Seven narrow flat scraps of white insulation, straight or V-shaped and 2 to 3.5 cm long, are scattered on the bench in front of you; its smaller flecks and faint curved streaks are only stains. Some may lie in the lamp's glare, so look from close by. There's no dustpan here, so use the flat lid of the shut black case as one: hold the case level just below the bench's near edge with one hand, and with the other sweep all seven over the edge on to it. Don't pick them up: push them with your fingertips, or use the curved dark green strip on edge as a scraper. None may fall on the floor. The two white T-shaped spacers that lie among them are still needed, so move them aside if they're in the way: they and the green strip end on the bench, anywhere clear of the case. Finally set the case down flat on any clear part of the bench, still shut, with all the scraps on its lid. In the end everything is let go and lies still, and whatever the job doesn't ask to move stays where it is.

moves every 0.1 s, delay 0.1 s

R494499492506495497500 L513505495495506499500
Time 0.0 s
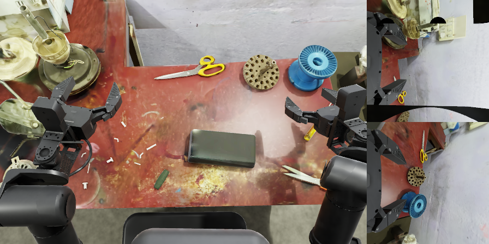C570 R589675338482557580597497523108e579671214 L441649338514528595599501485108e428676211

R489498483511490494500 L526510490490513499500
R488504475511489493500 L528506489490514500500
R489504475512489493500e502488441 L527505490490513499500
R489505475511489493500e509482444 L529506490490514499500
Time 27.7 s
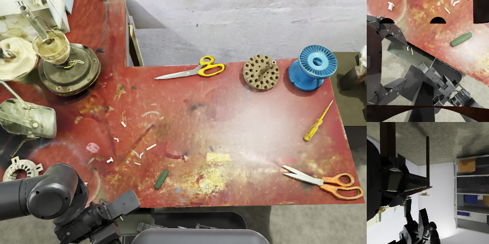C570 R460728241403500524500400501057e577670198 L449711239506599489549487414102e373618242

R508502499 L501495540
R516505498 L500495539
R523504498 L500496539
R525503498 L500497539
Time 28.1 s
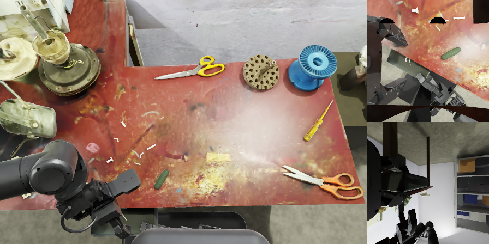C570 R465729241403500524500400500057e580669198 L450708254506599489548487413102e376617249

R522498500 L500499539
R518494501 L500500538
R510495501 L500500538
R504497500 L500500538
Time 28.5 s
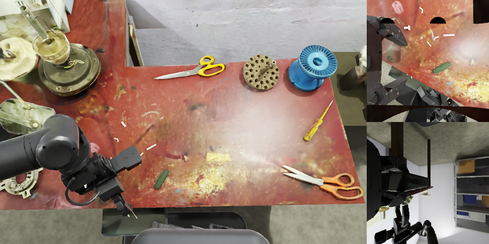C570 R472728242403501524499400500057e584668198 L450708269506599489548488413102e379617256

R501498499 L500500537
R500498499 L500500537e510490516
L500500537e510488516
L498500537
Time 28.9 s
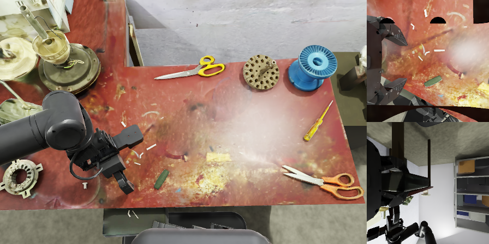C570 R472728242403501524499400500057e585667198 L450709285506599490548488413102e384615262

L499500535
L500500535
L500500536
L499501535e513486515
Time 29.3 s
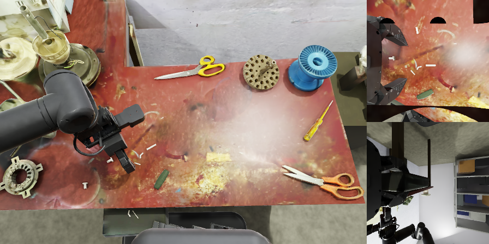C570 R472728242403501524500400500057e585667198 L450709297506599490548488413102e389613268

L499501532e513485514
L497501528
L498501521
L499501512
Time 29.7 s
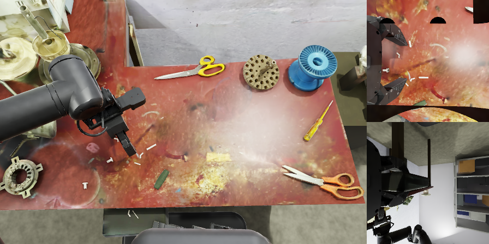C570 R472728242403500525500400500057e585667198 L450709310506599490548488413102e394609273

L499500510
L499500511e505491505
L499500511e506490505
L498500509
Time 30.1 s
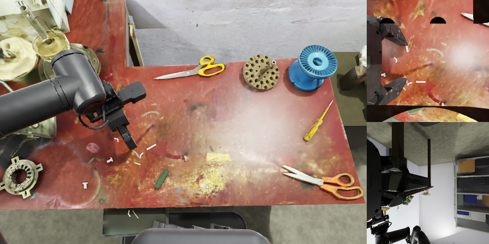C570 R472728242403500525500400500057e585667198 L450709314506599490548488413102e397608275

L499500508
L500500508
L499500508
L499501507
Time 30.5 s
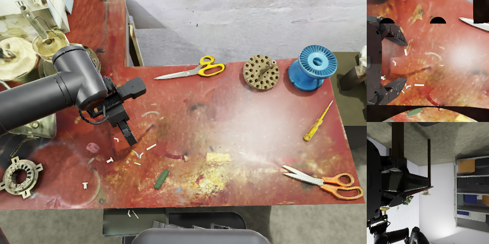C570 R472728242403500525500400500057e585667198 L450709318506599490549488413102e399606277

L499500504
hold
hold
hold
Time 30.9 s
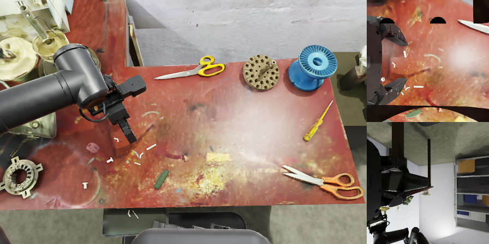C570 R472728242403500525500400500057e585667198 L450709319506599490549488413102e400607277

hold
L500507500
L500515500
L500515498
L499511498
L503505494
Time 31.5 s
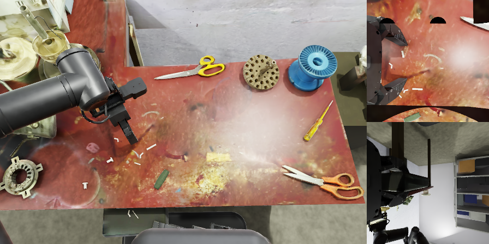C570 R472728242403500525500400500057e585667198 L450713319506599490549489413102e400608278

L507503486
L513501478500498499500
L516501474500496499500
L519501472499496499500
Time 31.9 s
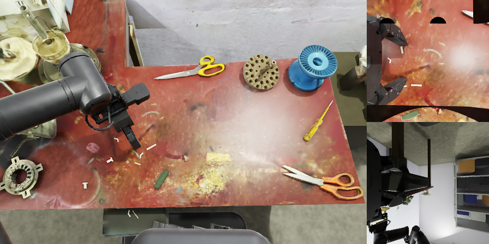C570 R472728242403500525500400500057e585667198 L454714312506599491552490415103e399610277

L521501471499497499500e500505499
L520501470499500500500e500502500
L516501470500503501500
L515501468500507500500
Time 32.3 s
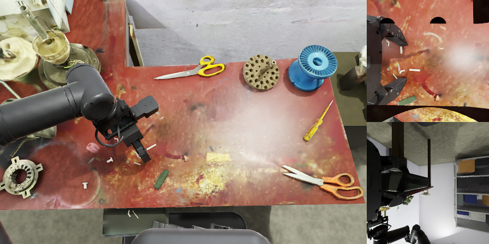C570 R472728242403500525500400500057e585667198 L462714301506599491553490416103e398613276

L514501467499509499500
L511501470499510499500
L507501473499512500500
L504501474499511500500e501494502
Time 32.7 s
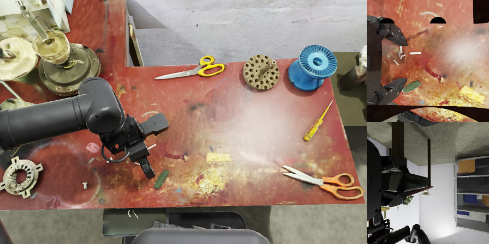C570 R472728242403500525500400500057e585667198 L466714291505599491542489410103e398613276

L504501474499510500500e501493502
L501501473499511500500
L502501472499512500500
L501500469499512500500
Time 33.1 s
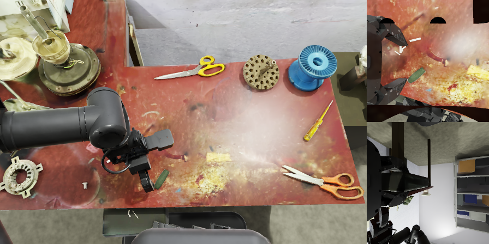C570 R472728242403500525500400500057e585667198 L467714281504599490526489404103e399612276

L500501468500512500500
L500501465499511500500
L499501463499511500500e502497502
L498501462499510500500e503497502
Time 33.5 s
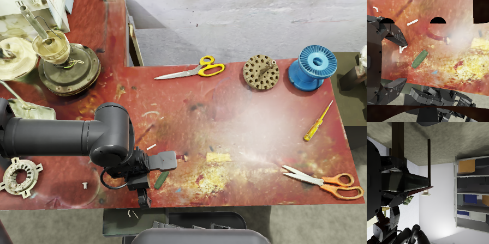C570 R472728242403500525500400500057e585667198 L468715269502599490511490401103e399612276

L497501461499509501500
L497501465499506501500
L498500467498505500500
L499500472499503500500
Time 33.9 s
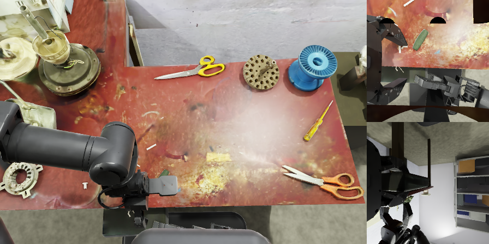C570 R472728242403500525500400500057e585667198 L467715256501599490501490401103e400613277

L499501475499502500500
L500501479
L499500478e502500501
L499500478e503500502
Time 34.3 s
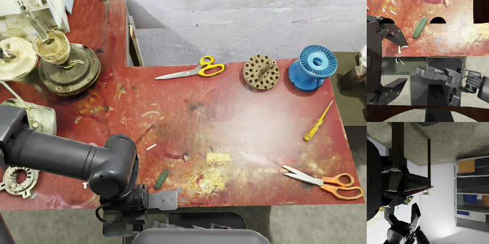C570 R472728242403500525500400500057e585667198 L467715248501599490500490401103e400614277

L498500479
L499501480
L500501479
L499491484
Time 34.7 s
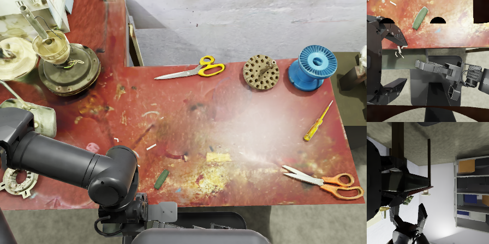C570 R472728242403500525500400500057e585667198 L467715241501600490500490400103e401614277

L499482491
L501485514500505499500
L501490530501508499500
L502493537502508500500
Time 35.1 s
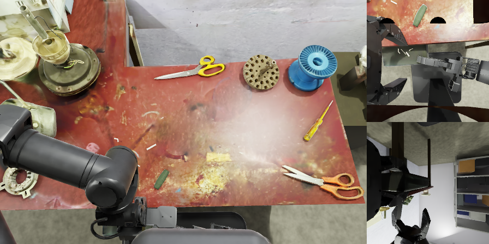C570 R472728242403500525500400500057e585667198 L466710241500599487494487401102e401612278

L502494536501509500500
L503496535501509499500
L502498534501508499500
L501499532501508500500e504477504
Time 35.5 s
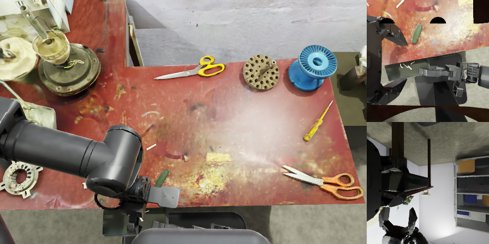C570 R472728242403500525500400500057e585667198 L467708258499599488480488403102e402607279

L500500532501509500500e507472505
L497501534501509501500
L496501532500508501500
L498501532500509501500
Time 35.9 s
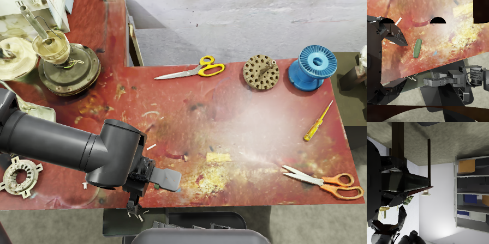C570 R472728242403500525500400500057e585667198 L467708270498599489468489406102e404599280

L498502533500509501500
L498502534500508501500
L498502534501508501500
L499502531501507500500e504497501
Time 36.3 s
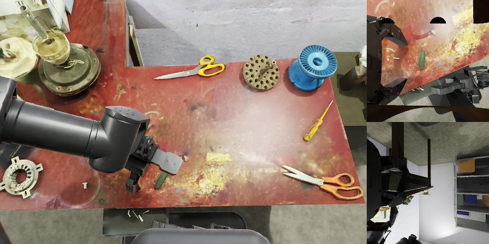C570 R472728242403500525500400500057e585667198 L467709283496599489456488411102e407593281

L498501525500506500500e502501501
L499502520500505500500
L499502511
L500501509500502500500
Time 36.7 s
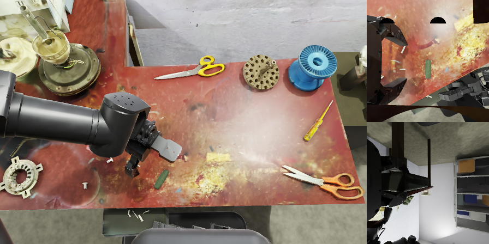C570 R472728242403500525500400500057e585667198 L467709293495599490448489415102e409592282

L500501510500503500500
L500500511
L500500508500502500500
L500500508
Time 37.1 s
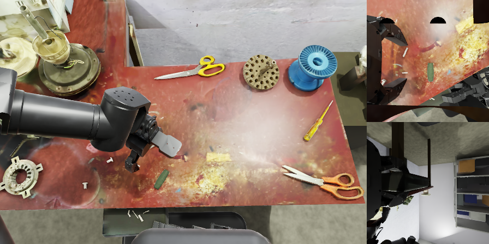C570 R472728242403500525500400500057e585667198 L467710296494599490445489417102e410592283

L499501508500502500500
L500501508
L500501506500502500500
L500500503
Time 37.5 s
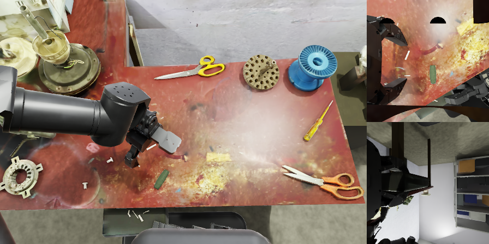C570 R472728242403500525500400500057e585667198 L467710300494599491442489419102e410592283

hold
hold
hold
L500507499
L499515499
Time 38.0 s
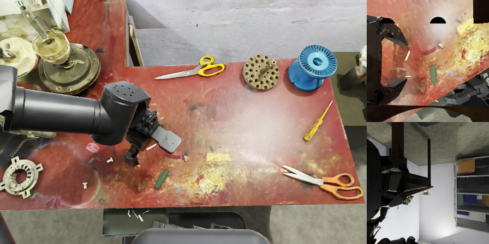C570 R472728242403500525500400500057e585667198 L467710300494599491442489419102e411592283

L499515498
L499510498
L497504494
L493502488
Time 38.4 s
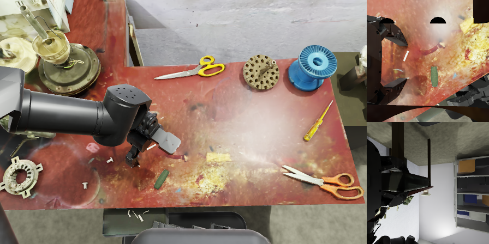C570 R472728242403500525500400500057e585667198 L466714300494599491442489419102e411594283

L488501481
L485501477
L483501473499498501500
L483501471499497501500
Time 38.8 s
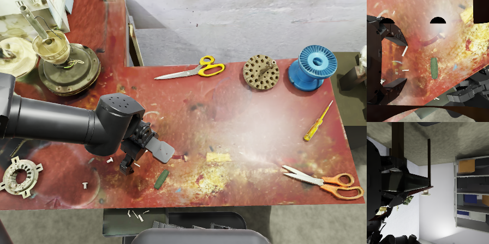C570 R472728242403500525500400500057e585667198 L461714293494599491442490419103e406594281

L483501469499496500500
L483501468499496500500e477505486
L485500469499495500500e478507486
L488501469499494500500
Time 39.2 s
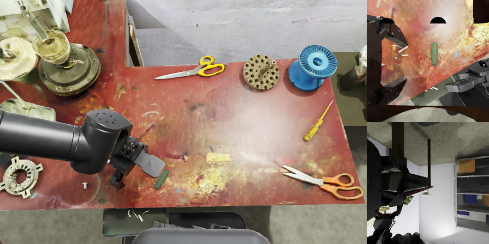C570 R472728242403500525500400500057e585667198 L454714281494599491449490415103e398594276

L492501472499492500500
L496501475499491500500
L497501475498490499500
L497500473498490499500
